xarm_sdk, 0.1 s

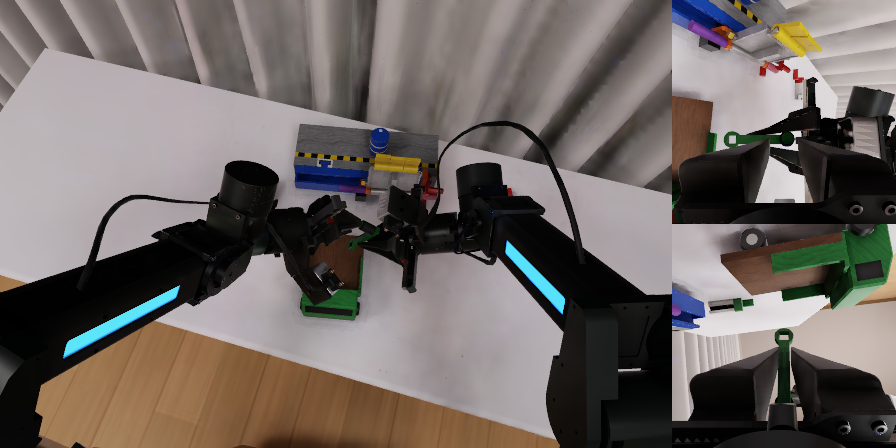R 398 7 116, -10 88 -47, -99 -3 14, 9. L 397 34 171, 43 -73 -53, 14 -52 84, 24. Camera 149 6 763, 38 7 -92, 20 -98 0
right.set_servo_cartesian([397.7, 6.6, 115.9, 163.2, 60.7, -102.9])
right.set_gripper_position(96)
left.set_servo_cartesian([396.6, 33.7, 171.1, 122.0, -7.0, 26.1])
left.set_gripper_position(241)

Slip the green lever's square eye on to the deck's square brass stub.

right.set_gripper_position(0)
left.set_servo_cartesian([402.1, 30.2, 170.7, 121.8, -7.8, 26.5])
left.set_gripper_position(199)
